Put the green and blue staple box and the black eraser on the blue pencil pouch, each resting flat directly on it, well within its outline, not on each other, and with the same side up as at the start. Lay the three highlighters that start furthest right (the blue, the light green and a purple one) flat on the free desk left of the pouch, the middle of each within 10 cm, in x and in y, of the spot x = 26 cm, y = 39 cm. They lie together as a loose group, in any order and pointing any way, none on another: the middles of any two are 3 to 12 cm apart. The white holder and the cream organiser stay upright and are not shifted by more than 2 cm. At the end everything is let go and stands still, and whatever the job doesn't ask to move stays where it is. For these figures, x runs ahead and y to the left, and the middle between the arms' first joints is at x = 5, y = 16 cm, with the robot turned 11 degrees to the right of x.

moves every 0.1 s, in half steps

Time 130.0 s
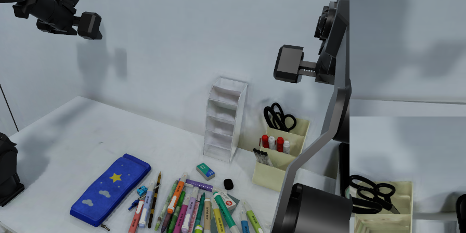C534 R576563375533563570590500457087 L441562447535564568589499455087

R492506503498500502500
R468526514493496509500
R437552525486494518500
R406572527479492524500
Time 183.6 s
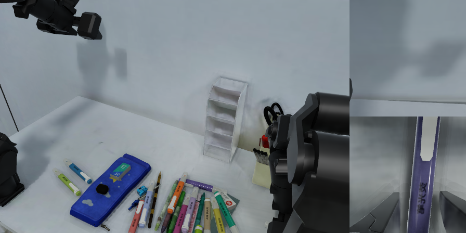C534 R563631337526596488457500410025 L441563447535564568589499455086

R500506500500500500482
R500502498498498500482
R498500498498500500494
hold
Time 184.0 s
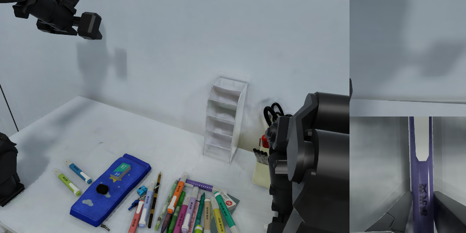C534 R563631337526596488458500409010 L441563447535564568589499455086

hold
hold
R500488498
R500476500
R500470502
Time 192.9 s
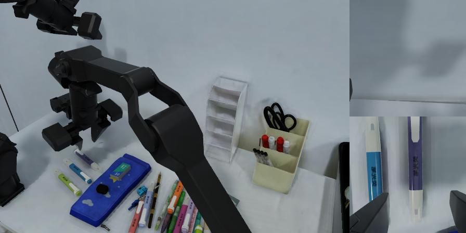C534 R446614390481597516568501573039 L441563447535564568589499455086

R504472496
R502482498
R502494498
hold
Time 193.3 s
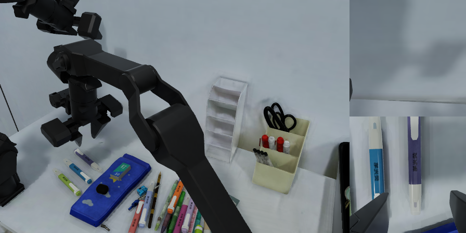C534 R446611389481597516568501573039 L441563447535564568589499455086

hold
hold
hold
hold
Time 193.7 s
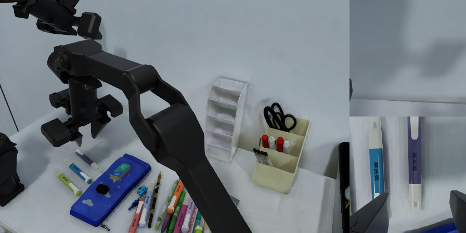C534 R446611389481597516568501573039 L441563447535564568589499455086

hold
hold
hold
hold
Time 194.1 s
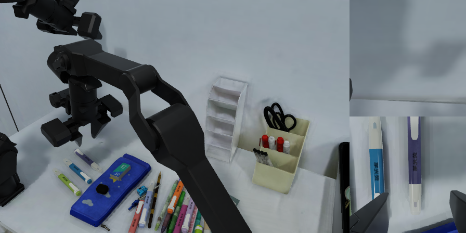C534 R446611389481597516568501573039 L441563447535564568589499455086

hold
hold
hold
hold
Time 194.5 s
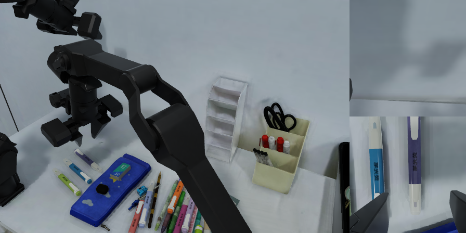C534 R446611389481597516568501573039 L441563447535564568589499455086

done
